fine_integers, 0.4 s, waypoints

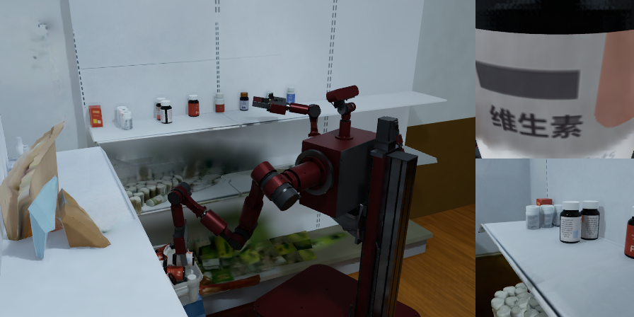R 565 -36 126, 72 67 15, 68 -73 1, 92. L 434 509 -447, -7 -8 -99, 77 -64 0, 57. Base. Camera -920 1466 605, 69 -64 -34, -68 -73 0
56458,-3610,12589,-16290,-6536,-19057,9176,43438,50917,-44735,28088,13078,-1430,5739,0,0,0

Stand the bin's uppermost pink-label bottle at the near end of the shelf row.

56452,-3602,12601,-16417,-6507,-19099,9175,43365,50764,-43645,28117,13172,-1198,1741,-2,-1,-8
